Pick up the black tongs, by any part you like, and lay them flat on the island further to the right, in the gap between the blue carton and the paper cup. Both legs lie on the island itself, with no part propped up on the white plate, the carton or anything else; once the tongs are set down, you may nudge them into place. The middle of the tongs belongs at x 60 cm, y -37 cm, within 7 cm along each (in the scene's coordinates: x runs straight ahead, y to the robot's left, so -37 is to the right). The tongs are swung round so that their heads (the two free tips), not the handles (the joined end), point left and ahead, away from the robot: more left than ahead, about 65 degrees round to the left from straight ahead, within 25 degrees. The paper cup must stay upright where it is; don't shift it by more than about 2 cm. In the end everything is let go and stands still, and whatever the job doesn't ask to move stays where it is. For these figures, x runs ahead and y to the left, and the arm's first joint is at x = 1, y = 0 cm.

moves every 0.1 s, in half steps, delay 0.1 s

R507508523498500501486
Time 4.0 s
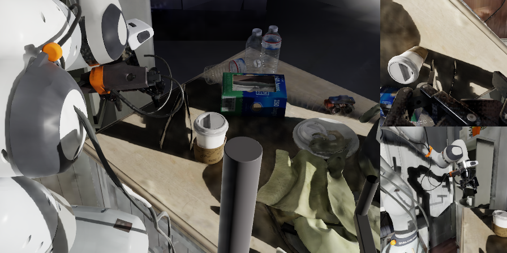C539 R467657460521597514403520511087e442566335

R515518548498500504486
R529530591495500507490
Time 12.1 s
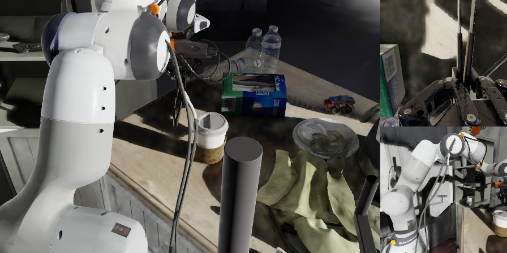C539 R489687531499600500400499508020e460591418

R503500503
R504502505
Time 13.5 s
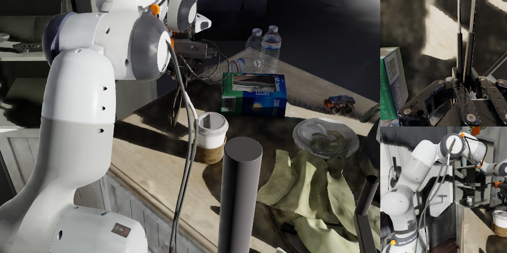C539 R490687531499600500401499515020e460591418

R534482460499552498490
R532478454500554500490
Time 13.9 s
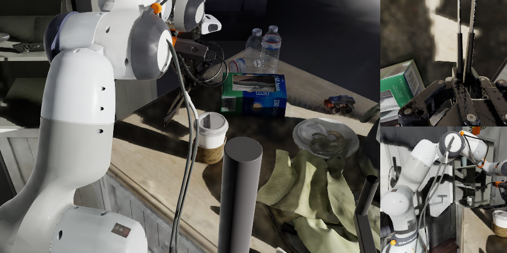C539 R498685527501600499409501542020e461590416

R525480444501556502490
R525480444501556502490
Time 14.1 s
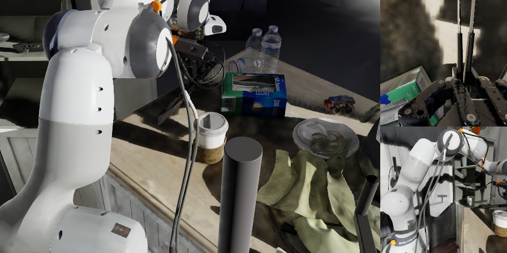C539 R500684524500600499416501555020e461588415

R527482445501556502490
R525484447503556500490
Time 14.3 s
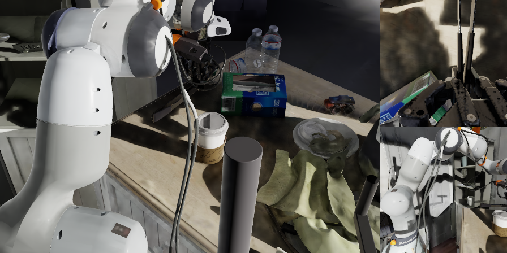C539 R503683521500600499425501566020e461586413

R525486447503556500490
R527488448503556500490
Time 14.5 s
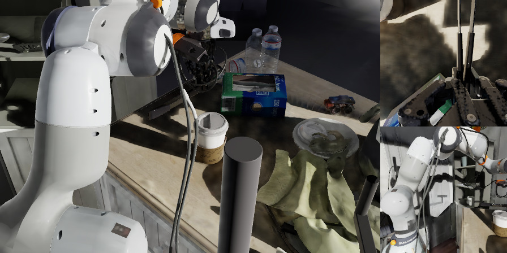C539 R505682519500600499432501574020e461585412

R528490450503556500490
R530492453504556499490
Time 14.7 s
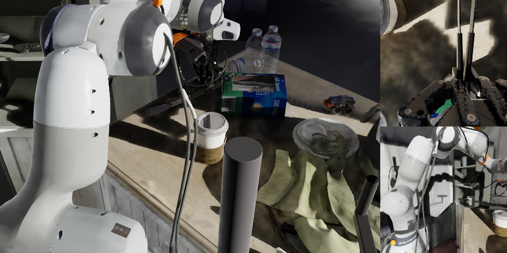C539 R509681515500600498446502584020e462584410

R530498455504556499490
R532502457504556499490
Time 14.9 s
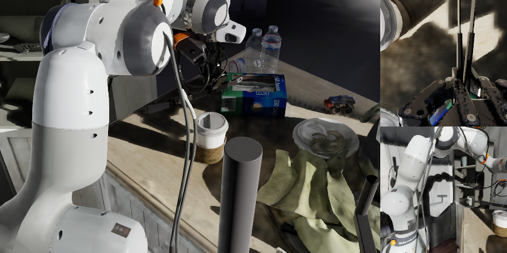C539 R511681513500600498456502590020e462583409

R533514461504556499490
R535522464504556499490
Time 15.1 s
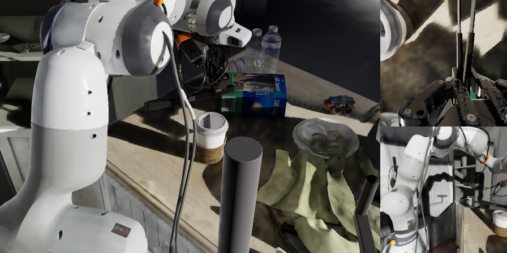C539 R515682509500600497472503596020e462582408

R538534467506556498490
R542546469506556498490
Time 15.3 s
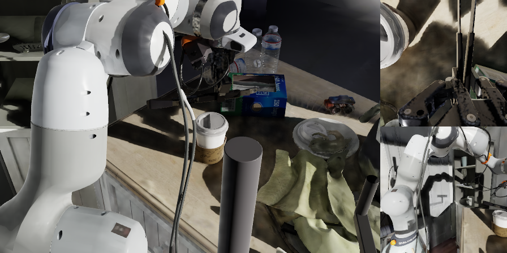C539 R518683507500600497482503598020e463582408

R545558472506556498490
R549568474504556499490
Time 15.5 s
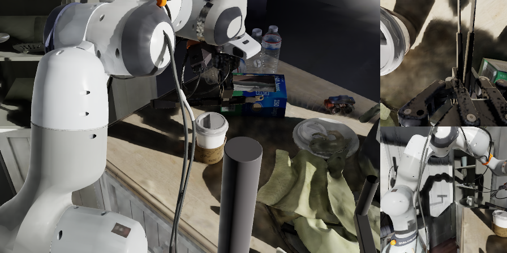C539 R521686505500600498496502600020e463583408

R549574474504556499490
R549572477504552499490
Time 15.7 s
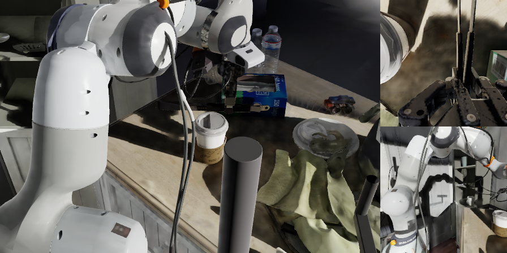C539 R525692502499600498514503599020e464584410

R540556482506542498490
R531546484506534498490
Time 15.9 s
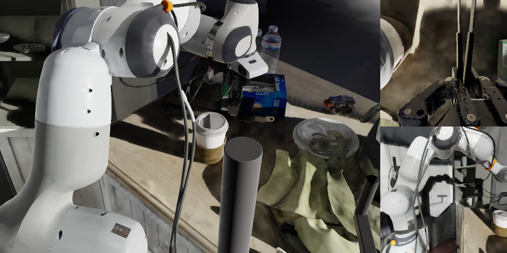C539 R529697500499600497525503597020e465586411

R525538486506530498490
R521532487506526498490
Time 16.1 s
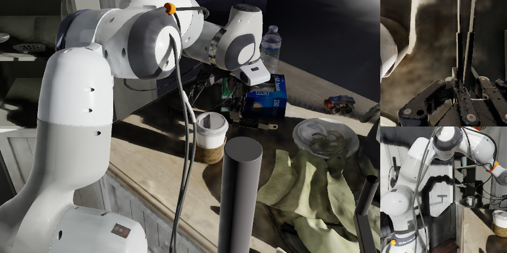C539 R530700500499600498530502595020e466587412

R518528487506522498490
R516524488503520497490
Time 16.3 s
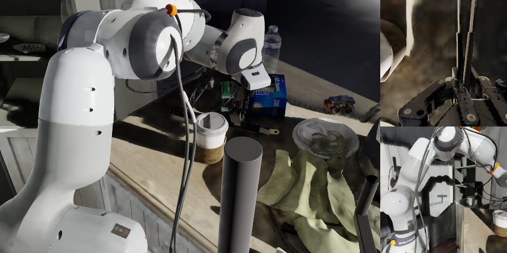C539 R532703498499600498537502593020e466587413

R515522490503516497490
R513516494506514498490
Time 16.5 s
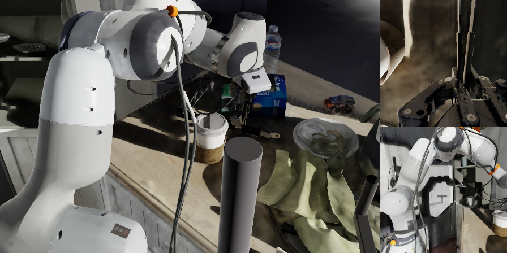C539 R532704497499600497540503591020e467588413

R512516495506512498490
R512518492506512498490
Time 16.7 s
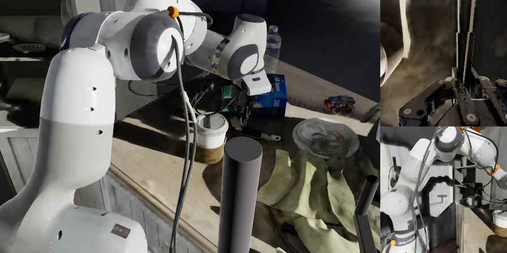C539 R533705497499600498542503591020e467588413

R513518491503512497490
R510514494503510497490
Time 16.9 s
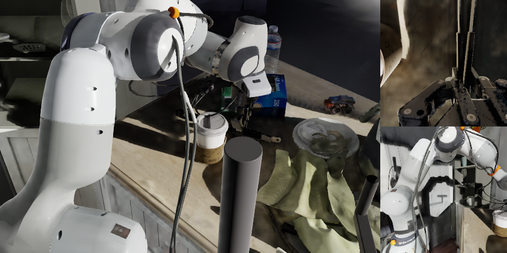C539 R533706497499600498544502590020e467589414

R509508495505508496490
R507504499506506498490
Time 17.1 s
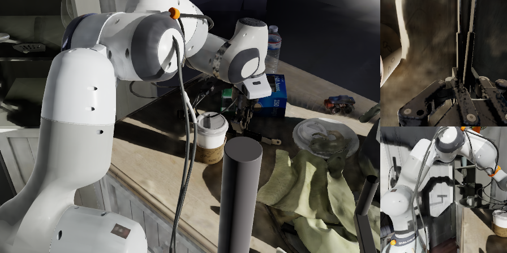C539 R533707497499600497546503589020e467589414

R507504499506504498490
R506504498506504498490
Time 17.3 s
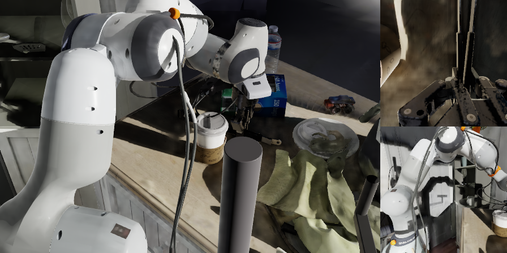C539 R534707497499600498546503589020e467589414

R507504496505504496490
R507504496
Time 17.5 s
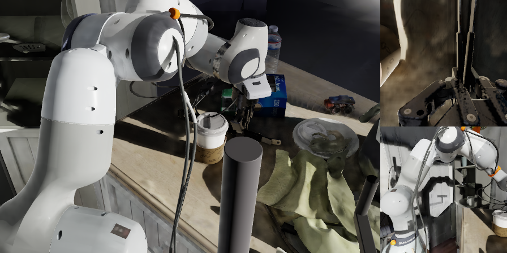C539 R534707497499600498546502589020e467589414

R507504496
R507504496
R506504495
R506504495
R503502495
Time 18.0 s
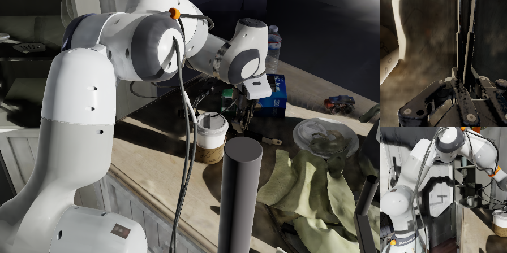C539 R534707497499600499547502588020e467589414

R502502496
R500502494
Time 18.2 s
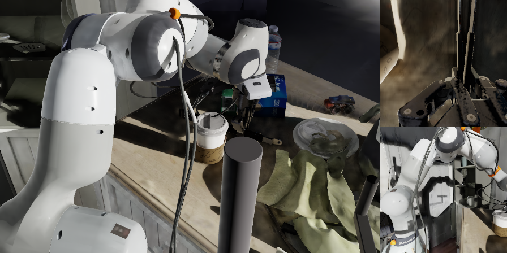C539 R534707497500600499547501588020e467589414

R500502494
R500502494
R500502494
R500502494
R500502494
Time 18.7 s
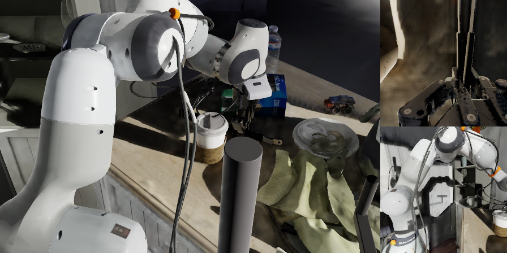C539 R534707497500600499547501588020e467589414

R498502494
R498502494
